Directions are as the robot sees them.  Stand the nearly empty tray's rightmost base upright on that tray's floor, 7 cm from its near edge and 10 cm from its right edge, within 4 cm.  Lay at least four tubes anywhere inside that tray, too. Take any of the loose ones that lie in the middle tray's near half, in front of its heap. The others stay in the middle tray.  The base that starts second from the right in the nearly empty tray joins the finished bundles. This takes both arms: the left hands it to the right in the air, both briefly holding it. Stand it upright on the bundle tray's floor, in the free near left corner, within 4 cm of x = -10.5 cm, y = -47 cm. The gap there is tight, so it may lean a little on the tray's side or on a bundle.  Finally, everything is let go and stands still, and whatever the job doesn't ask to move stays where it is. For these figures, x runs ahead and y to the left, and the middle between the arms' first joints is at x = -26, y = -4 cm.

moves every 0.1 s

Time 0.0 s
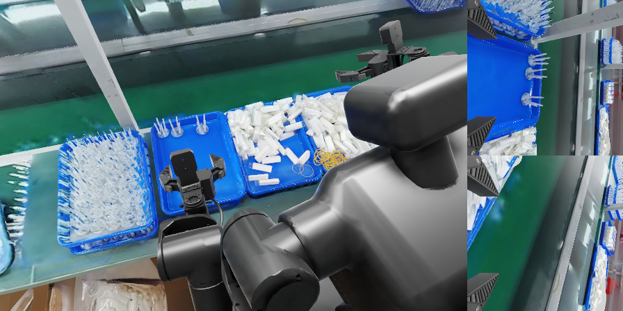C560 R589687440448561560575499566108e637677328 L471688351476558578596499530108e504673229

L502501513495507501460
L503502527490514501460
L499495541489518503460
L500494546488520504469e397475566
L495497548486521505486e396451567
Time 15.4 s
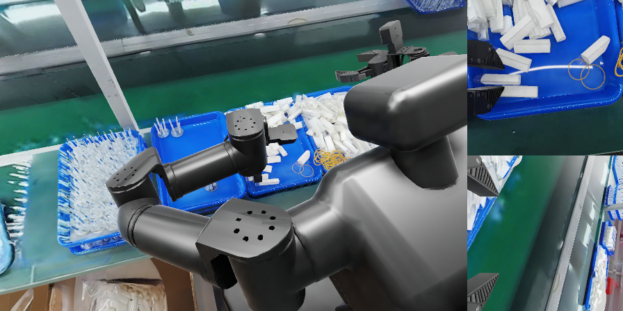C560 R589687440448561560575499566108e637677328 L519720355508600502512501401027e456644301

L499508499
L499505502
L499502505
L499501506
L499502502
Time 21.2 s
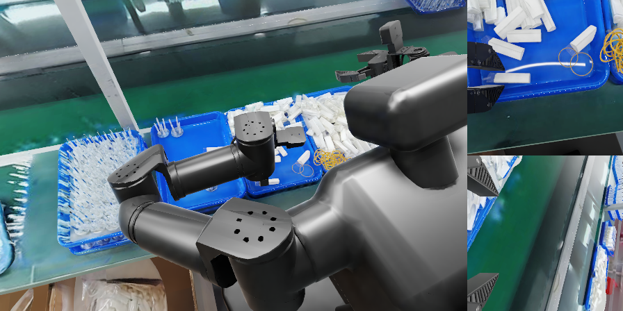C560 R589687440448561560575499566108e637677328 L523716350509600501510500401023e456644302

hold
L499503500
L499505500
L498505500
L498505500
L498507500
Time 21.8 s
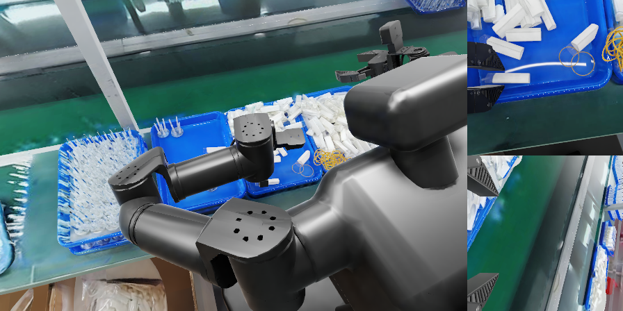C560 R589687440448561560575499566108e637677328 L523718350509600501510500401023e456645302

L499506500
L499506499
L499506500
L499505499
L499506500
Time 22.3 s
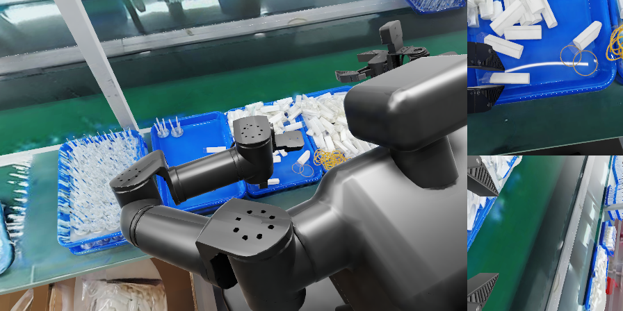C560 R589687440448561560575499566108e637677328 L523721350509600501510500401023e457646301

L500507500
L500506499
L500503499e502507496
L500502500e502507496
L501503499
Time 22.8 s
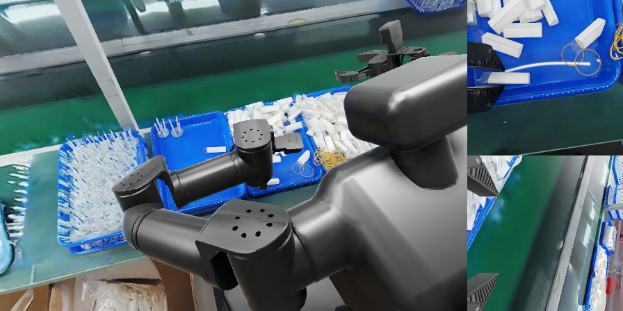C560 R589687440448561560575499566108e637677328 L523723350509600501510500401023e458648299

L500502500
L500503499
L500500500
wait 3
L500501500500500500477
L500501500500500500477
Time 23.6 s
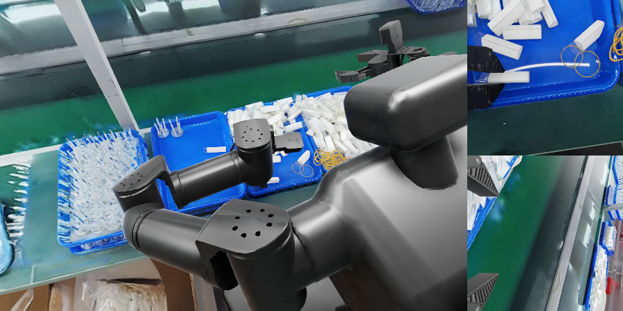C560 R589687440448561560575499566108e637677328 L523723351509600502510501401015e458648300

L500501499500500500485
L500500499500500500486
L500500498500500500486
L500487498
L500474499
L496459506
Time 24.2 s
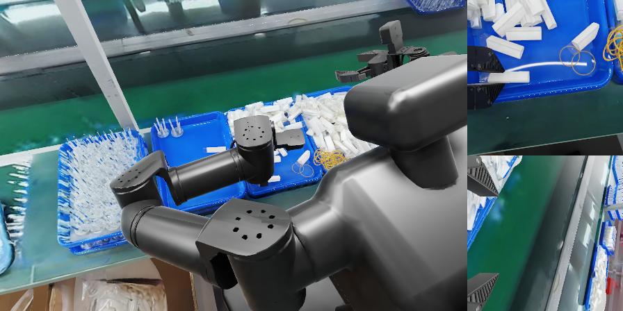C560 R589687440448561560575499566108e637677328 L523716350509600500510499401015e456645301

L492450509
L474464525
L458482539
L448495543
L448498544
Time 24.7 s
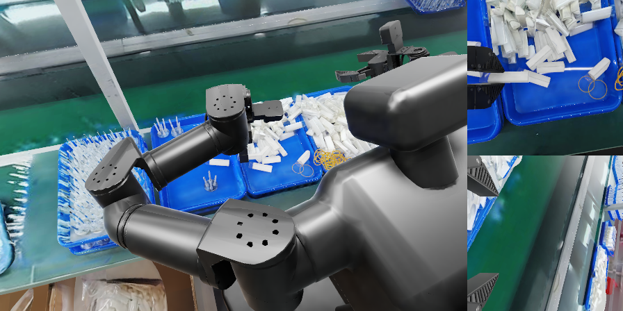C560 R589687440448561560575499566108e637677328 L506705364509600501509500400015e451636300

L448500544
L447500544
L449502542
L453503540
L467515528
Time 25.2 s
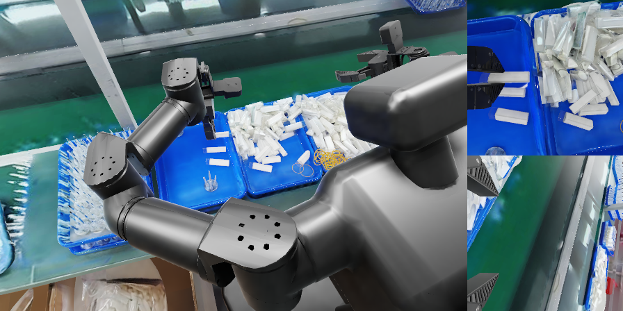C560 R589687440448561560575499566108e637677328 L482707384509600501510501400015e452633304

L480526516
L493527504
L498521499
L500510500
L500503500
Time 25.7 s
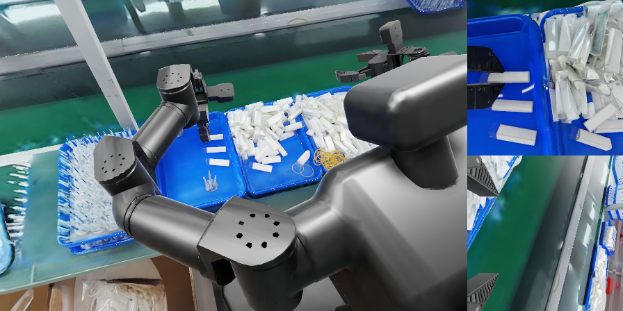C560 R589687440448561560575499566108e637677328 L479716387509600501511500401015e454636306

hold
hold
L500499500500500500515
L500498500500500500515
L502486500500500500513
L503473499500500500505
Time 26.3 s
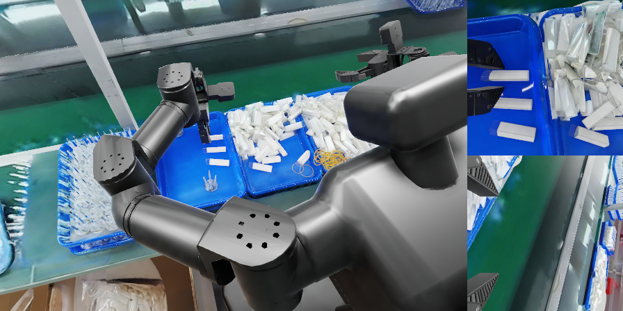C560 R589687440448561560575499566108e637677328 L479713386509600500511499401028e454635306

L521473491501503500500
L539481482501507500500
L553491475500510500500
L554496472500510500500
L555498471499511499500
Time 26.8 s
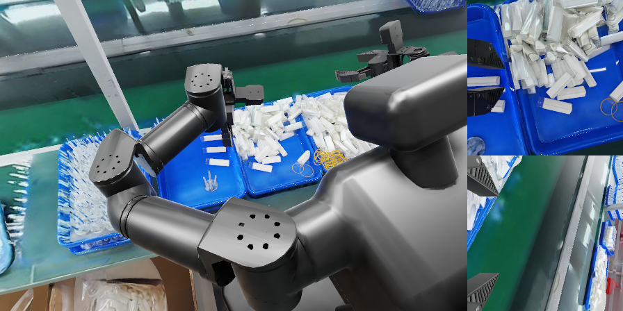C560 R589687440448561560575499566108e637677328 L500706376508600500498500400028e453634305

L556498471499511499500
L555498471500510500500
L555499470500510500500
L548509474500509500500
L540520478499508500500
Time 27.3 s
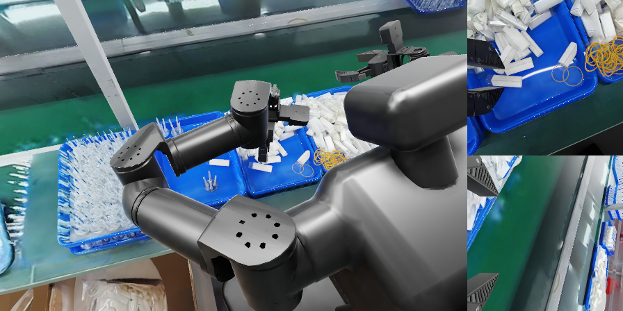C560 R589687440448561560575499566108e637677328 L526708364508600499482501402028e459638310

L522527486499504500500e510509505
L507528494e504508500
L499516498
L500505498
hold
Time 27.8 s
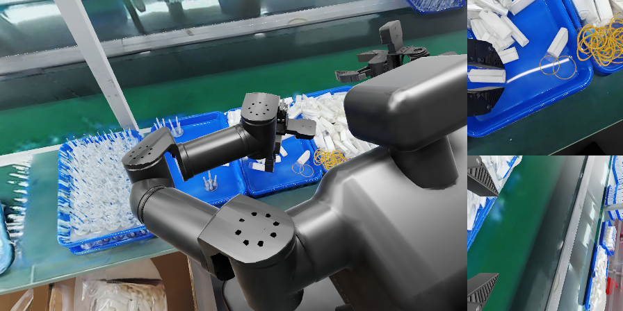C560 R589687440448561560575499566108e637677328 L530716361508600498480500402028e462641311

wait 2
L500503500
L499506500500501499500
L499506500
L498506499
L499507499
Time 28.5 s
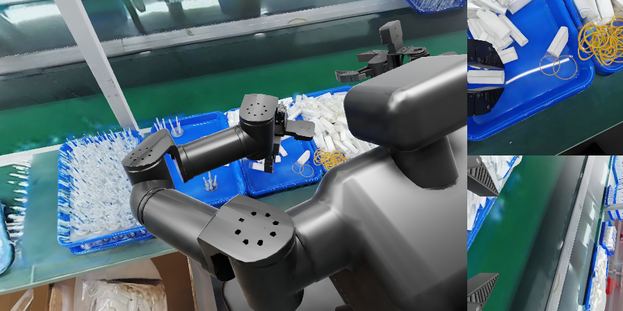C560 R589687440448561560575499566108e637677328 L530718362509600499479501402028e462642311

L499506499
L499506499
L500507500
L500506499
L500506499
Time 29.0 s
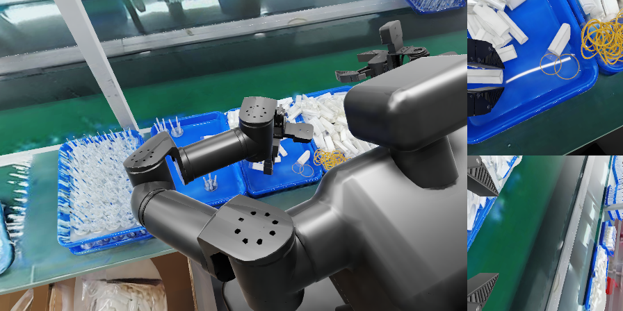C560 R589687440448561560575499566108e637677328 L530721362509600498479500402028e462643310

L500507499
L500506499
L500504498
L499503497
L499503497
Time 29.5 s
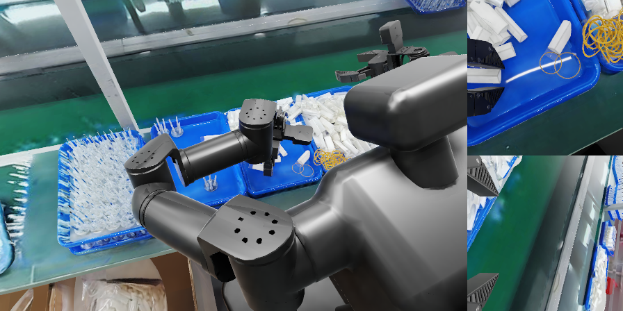C560 R589687440448561560575499566108e637677328 L530723361509600498479500402028e462644310

L499503498
L500503499
L500504498
L500500500
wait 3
L500501500500500500472
L500501500500500500472
L499501499500500500479
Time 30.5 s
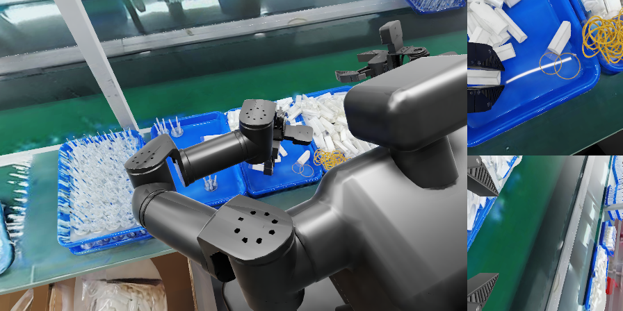C560 R589687440448561560575499566108e637677328 L530723362509600499479501402022e462644310

L499501499500500500479
L500501498500500500479
L500488498
L500475498
L496459502
L492451503
L469464506501498500490
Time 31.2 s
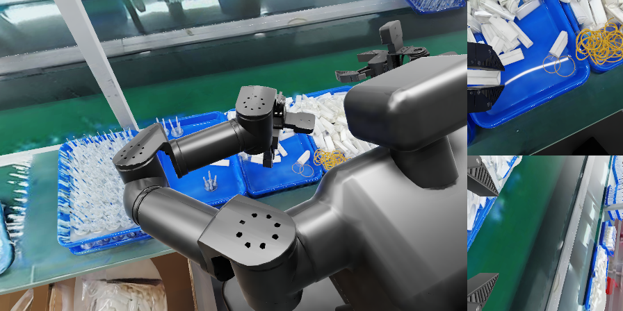C560 R589687440448561560575499566108e637677328 L526707361509600498479500402022e458637309

L449481507501496500490
L437494506500494501490
L437498507500494500490
L436500506500494500490
L436500507501494501490
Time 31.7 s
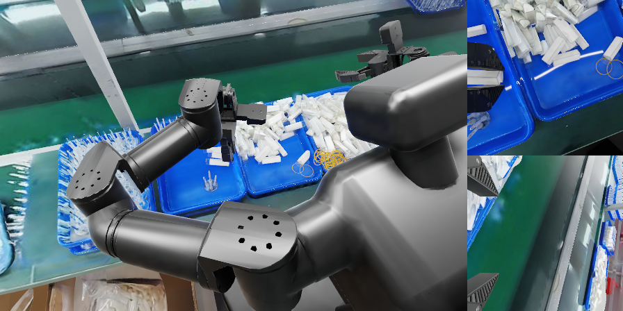C560 R589687440448561560575499566108e637677328 L495705363509600499488500401022e446631294

L439503507501495501490
L442506506500495500490
L460517504500496500490
L478527502
L493526498
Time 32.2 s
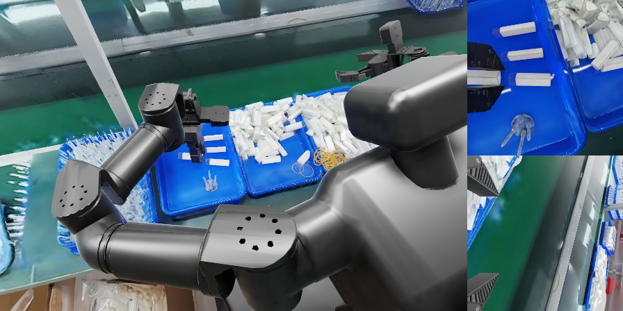C560 R589687440448561560575499566108e637677328 L475712366509600500493501400022e443630288

L498520498
L501510500
L500504499
L500500500
hold
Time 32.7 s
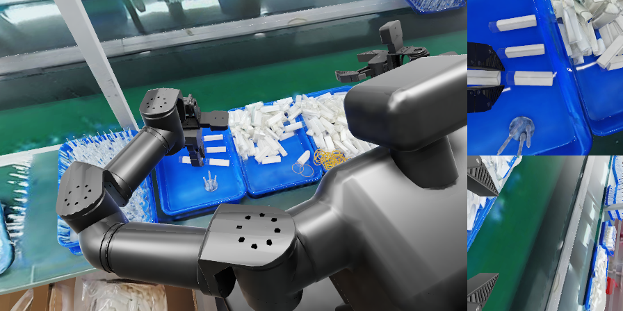C560 R589687440448561560575499566108e637677328 L475716366509600500493500400022e444632288

L500499499500500500530
L500499499500500500530
L500485500500500500526
L499471501500500500511
L497470508506489498500
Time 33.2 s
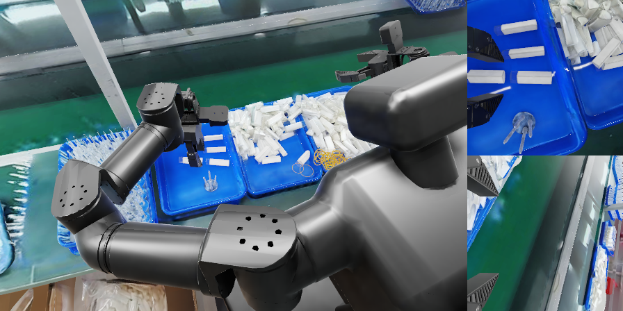C560 R589687440448561560575499566108e637677328 L474709366509600501497501400050e443630286

L496477511511479495500
L496487508514473493500
L497492507515469492500
L497494505515469492500
L496494507515469493500
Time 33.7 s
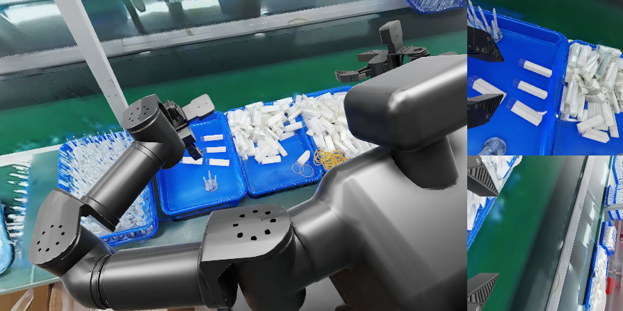C560 R589687440448561560575499566108e637677328 L471703372512593534551524417050e441632272

L496495508515468492500
L495495508515469492500e510527475
L493495507515469492500e515536476
L496496508516468491500
L494496508516467492500
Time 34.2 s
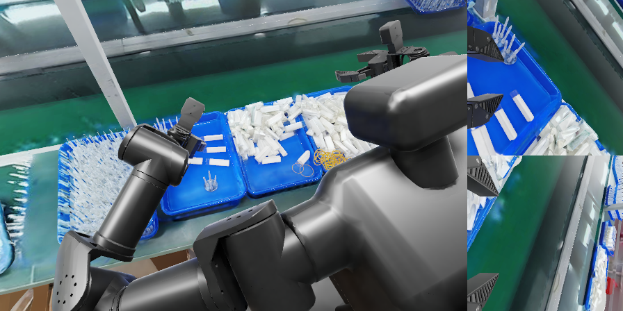C560 R589687440448561560575499566108e637677328 L467700378493577563590532471050e449648261

L494497507515468491500
L494498507515468490500
L493498507516467491500
L495498507516468491500e562543495
L495498507515468491500e562534500
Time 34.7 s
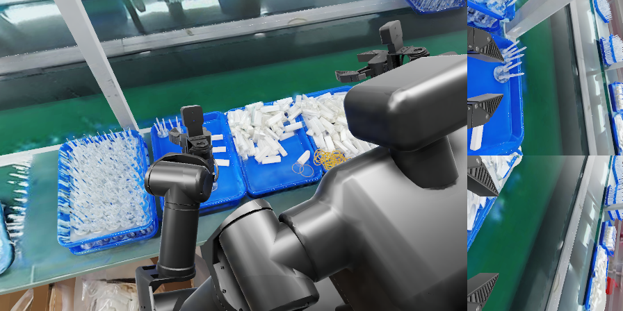C560 R589687440448561560575499566108e637677328 L462697383461559570592517536050e477674257

L495499507515468491500
L497500508516468490500
L501503504508483494500
L505504501501497498500
hold
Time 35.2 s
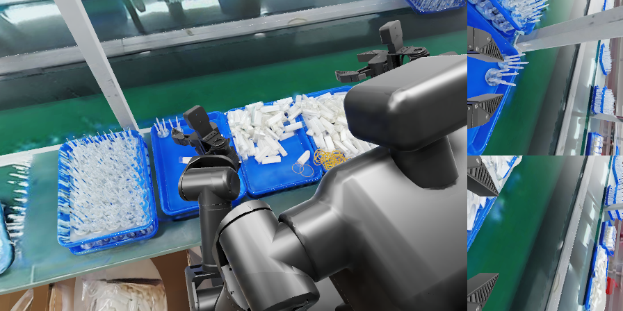C560 R589687440448561560575499566108e637677328 L461697386444553564575500566050e497682261

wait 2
L495511504
L491523509
L486534515
L482537519e485497512
L482528518e484496514
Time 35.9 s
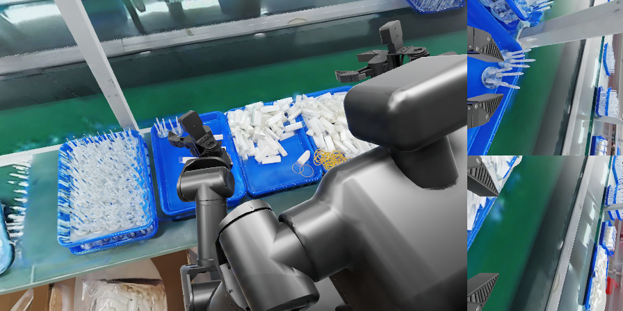C560 R589687440448561560575499566108e637677328 L454710392443553563575500567050e494682263

L485518516
L493506510
L498501503
L500499501
hold
hold
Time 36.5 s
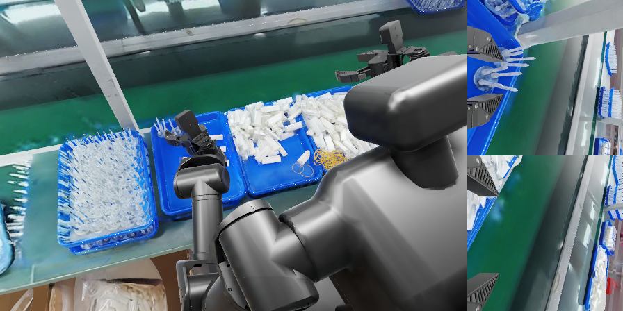C560 R589687440448561560575499566108e637677328 L452713395443553563575500566050e492681266

R500500500500500500460 L500500501500500500460
R500500500500500500460 L500500501500500500460
R500500500500500500460 L500499500500500500460
R500500500500500500471 L500500500500500500469
R500500500500500500488 L501500500500500499469
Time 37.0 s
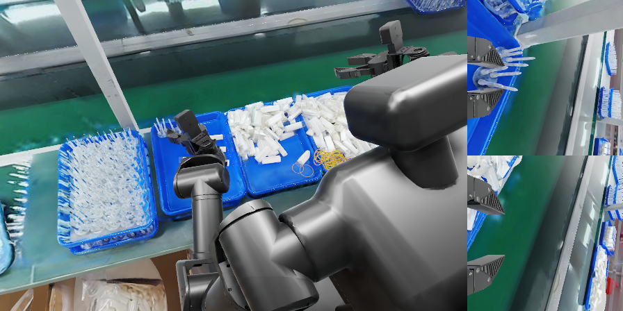C560 R589687440448561560575499566063e637677328 L451713395443553563575500567032e492681266

R500500500500500500495 L500500500500500500469
hold
hold
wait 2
L503486498
L506471496
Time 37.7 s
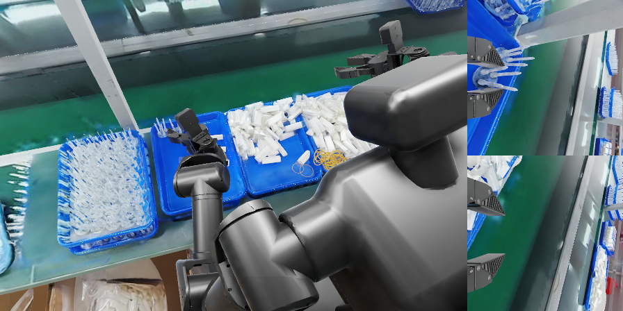C560 R589687440448561560575499566060e638677329 L452710394443554563575501567032e491681266

L516461498502507500490
L524461500502514500490
R489497494499493497500 L530473501500525500490
R478493487499487494500 L535483504500534500490
R468488483500480491500 L534490503501536501490
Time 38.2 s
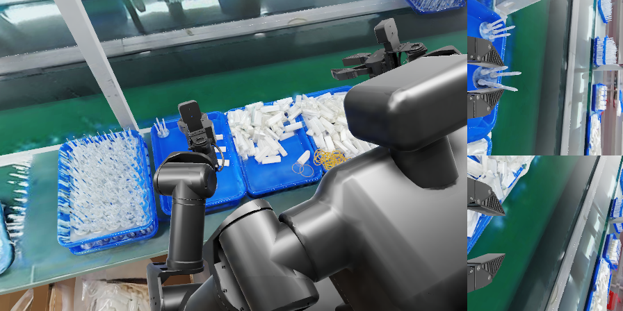C560 R583686436444565552566496575060e642674334 L469698396476553581596499529032e477674260

R462487479499476490500 L536492504501536501490
R461486479499476488500 L537495504500536502490
R460485478499475488500 L536496505500535502490
R460485478499474489500 L537496505500536501490
R462486480499475488500 L537496505500536501490
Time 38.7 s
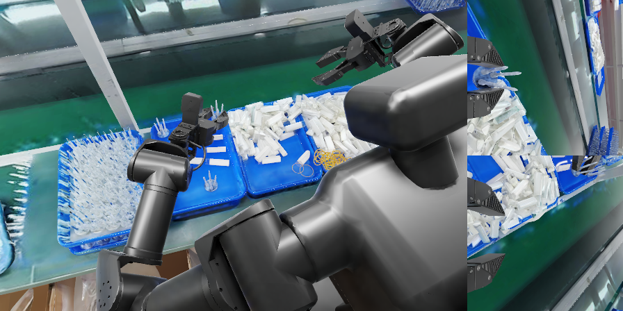C560 R562680423441578522524491597060e651659358 L491695398534552578592499460032e458661264

R461485480499476488500 L535496505500535501490
R461484481500476489500 L536496506500535501490
R461484481500475489500 L536496507500536501490
R461484481500475489500 L537495507500536500490
R461483482500475489500 L536495508500535500490
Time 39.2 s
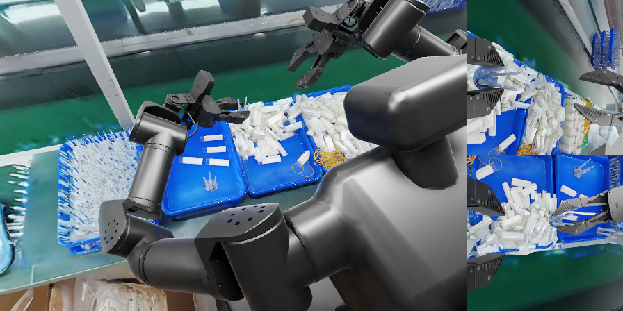C560 R543673411454589495477494597060e641639381 L512693398576552538545500411032e459655290

R460484481500475489500 L536496508500535501490
R462493483500478490500 L530497508500531501490
R465503484500481491500 L525497508500526501490
R474520487500489495500e474491507 L512499506500513501490
R482530491501497498500e487503500 L501500505
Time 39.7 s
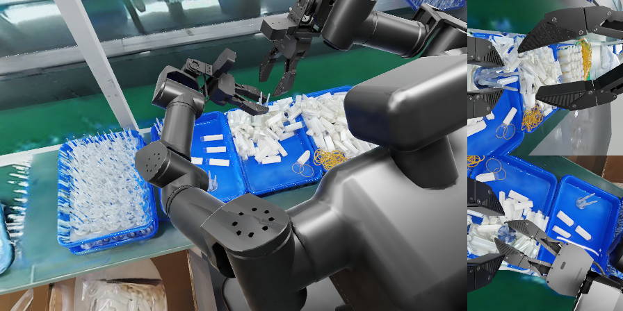C560 R526676402470594483448499585060e623629390 L526691401585553502503500400032e474648318

R492528494 L496501501
R493523494
R497513498
R499505498
hold
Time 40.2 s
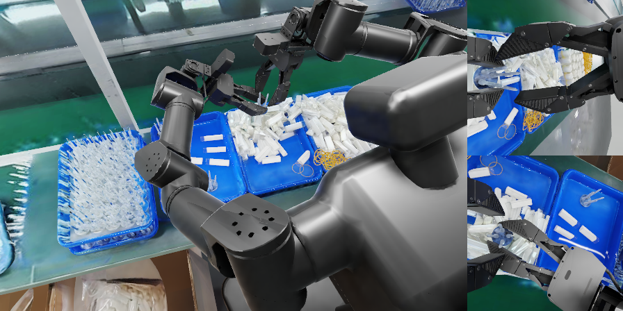C560 R524683400471594482448500585060e621632389 L525692401585553503503500400032e474648318

hold
R500500500500500501460
R500500500500500501460
R500500500500500500460
R500500499500500499464
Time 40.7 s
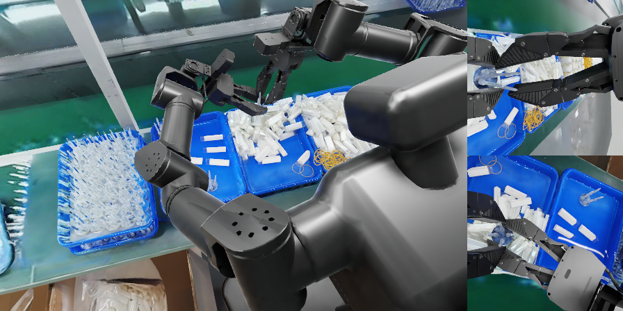C560 R523683401471594483448499585037e621633389 L525691401585553502503500400032e474648318

R500500499499500500464
R500500499499500500464
hold
L500500500500500499471
L500500500500500500471
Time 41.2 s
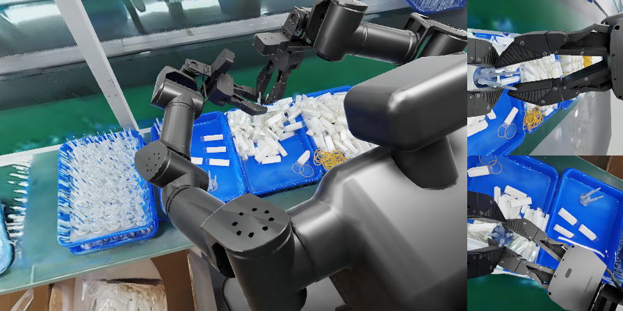C560 R523683401471594483448500586037e621633389 L525691401585553502502500400030e474648318

L500501500500500500471
hold
L500500501500500500522
L500500500500500500522
L500501500500499500519
L500501500500500500508
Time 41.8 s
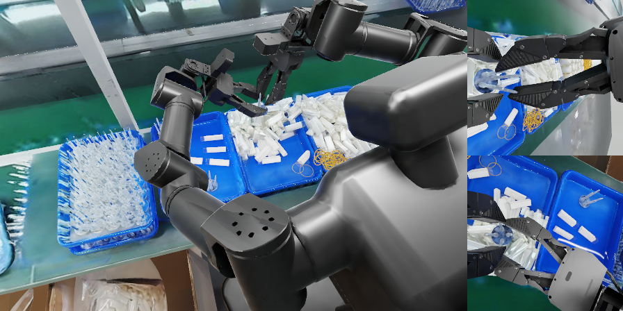C560 R524683400471594482448501585037e621633389 L525691401585553503503501400049e474648318

hold
hold
hold
hold
L488496498
L474493497
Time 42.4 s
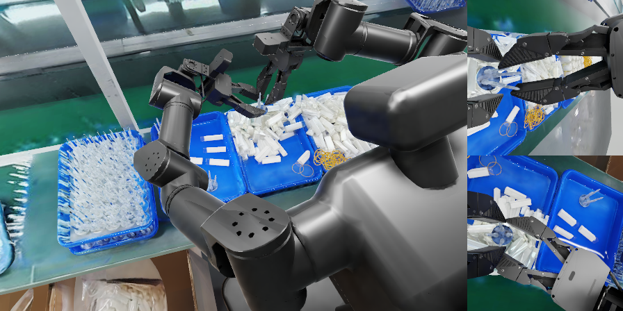C560 R524683400471594482448500585037e622633388 L522691400585553502502500400050e472648316

R515501497500505500490 L473490496500492500500
R531501493500510500490 L480489494499485501500
R549503489500515500490 L489487485499484501500
R558504485500518500490 L495485484500484501500
R563505483499519500490 L495486483500485501500
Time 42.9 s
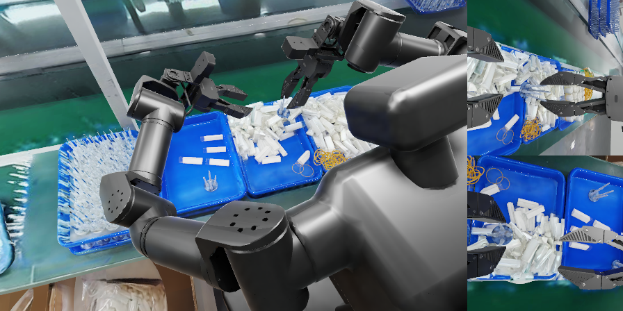C560 R544684397467594491471499596037e637636384 L512684397580555525531499405050e458649298

R565506484498517502490 L495485483500485501500
R539504489498510501490 L498491488500491501500
R514503494499505497490e515462510 L502497494
R527502492500512497490e528451507 L498495493500493500500
R555497491502521498490e552450488 L492489489499485501500
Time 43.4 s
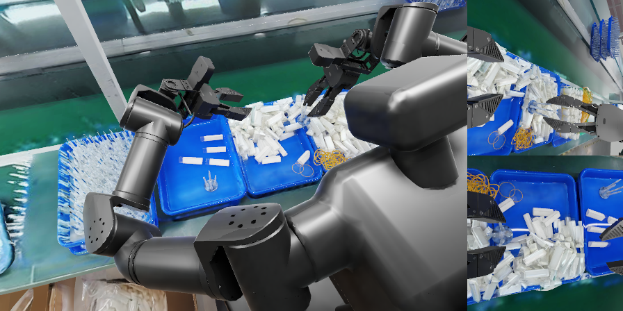C560 R558687393466594494485501599037e653632377 L509680393573556540548499412050e452649285

R578495484501527499490e576440465 L491486484499484501500
R594494477501532499490e596390441 L494485484500485501500
R605494473500535499490e588323418 L497493489500492501500
R610494473500537496490e561305404 L501498495
R613496475500539495490e529323396 L501501499
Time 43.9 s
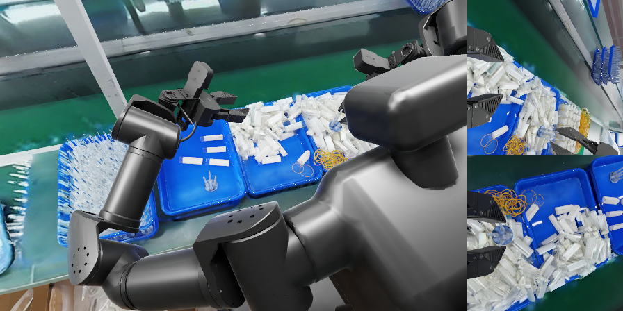C560 R585687386463593504512500599037e679598358 L507676388564557551562500422050e448648274

R613498478499539495490e506361392
R607497481499534496490e494404396
R592497482499526497490e489444411
R574500481499516498490
R566501483499512499490
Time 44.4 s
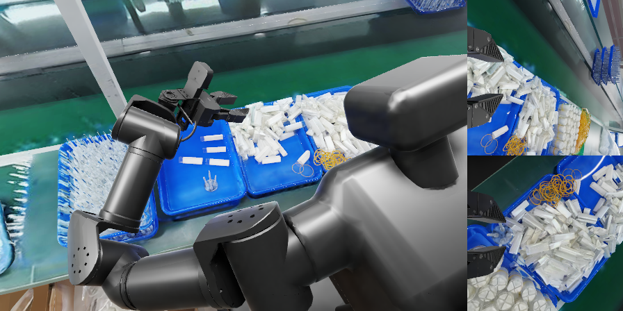C560 R629687377472595516550500586037e678560318 L507676388564557551562500422050e448648274

R563503486499513499490
R560504488499513498490
R538503492500519499490
R519501497501526500490
R506501498501527502490
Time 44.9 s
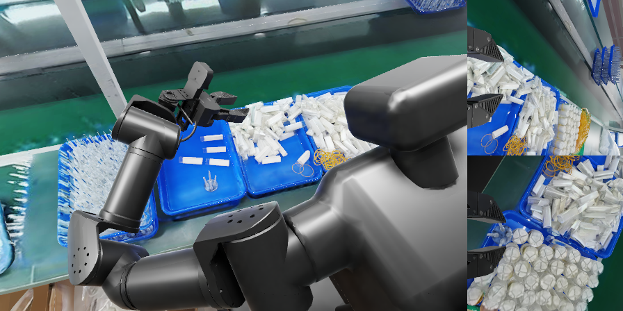C560 R649688374480595525577499564037e675558304 L507676388564557551562500422050e448648274

R505501498501528501490
R506503498501528501490
R508504498501527501490
R504502499500515501490
R499500499500503501490
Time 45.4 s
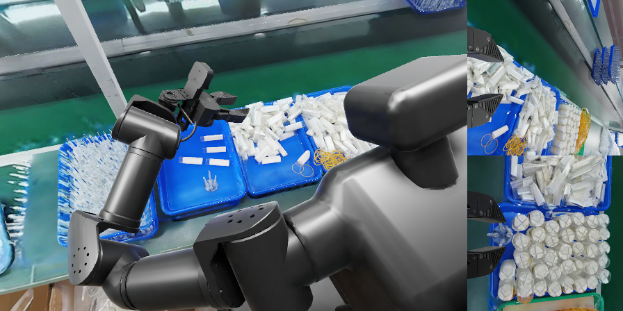C560 R653689373491594533596499529037e675560302 L507676388564557551562500422050e448648274

hold
hold
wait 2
R499507499
R498515499
R497523499
